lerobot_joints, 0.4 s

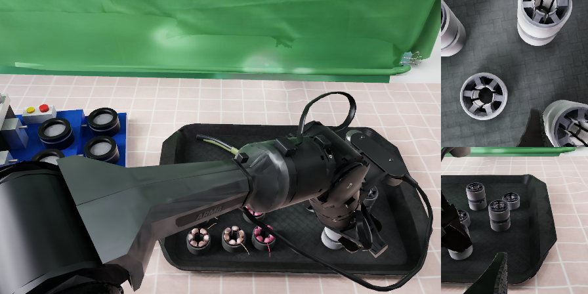R joints 0 -3 2 4 22 -3, 174 -293 138, 95 2 -31, 3 -100 0, 100. L joints -57 128 -102 1 41 0, 303 -161 57, 25 -37 -89, -84 -55 -1, 51. Camera 17 28 521, 68 -2 -73, 0 -100 2
{"right_j1.pos": -0.4, "right_j2.pos": -2.6, "right_j3.pos": 2.5, "right_j4.pos": 3.7, "right_j5.pos": 22.2, "right_j6.pos": -2.9, "right_grip.pos": 100, "left_j1.pos": -56.8, "left_j2.pos": 128.0, "left_j3.pos": -102.5, "left_j4.pos": 0.7, "left_j5.pos": 41.4, "left_j6.pos": -0.3, "left_grip.pos": 52}

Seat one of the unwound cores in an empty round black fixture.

{"right_j1.pos": -0.4, "right_j2.pos": -2.6, "right_j3.pos": 2.5, "right_j4.pos": 3.7, "right_j5.pos": 22.2, "right_j6.pos": -2.9, "right_grip.pos": 100, "left_j1.pos": -56.8, "left_j2.pos": 128.2, "left_j3.pos": -102.1, "left_j4.pos": 0.7, "left_j5.pos": 41.1, "left_j6.pos": -0.3, "left_grip.pos": 51}
